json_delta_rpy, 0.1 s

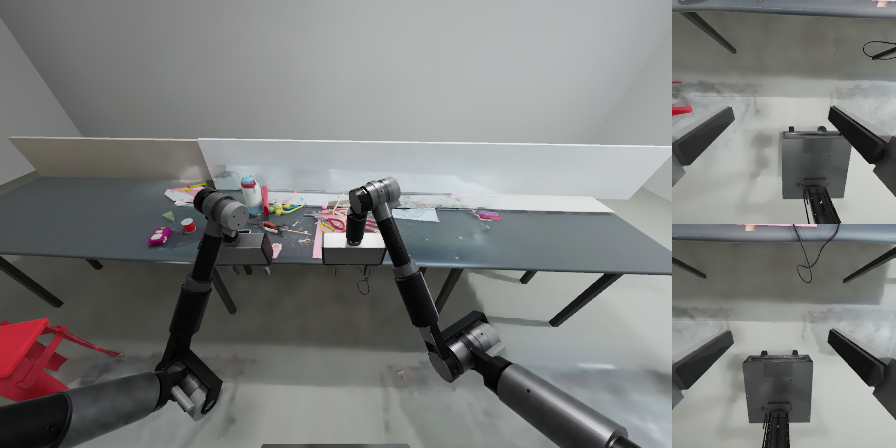R 568 -42 181, 21 1 -98, 0 -100 -1, 82. L 569 244 178, 21 0 -98, 0 -100 0, 82. Base. Camera 139 1 711, 77 0 -63, 0 -100 0

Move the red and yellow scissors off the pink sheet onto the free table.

{"left": {"grip": 0.99}, "base": {"forward": 5.1, "left": 0.6, "turn_left": 0.0}}
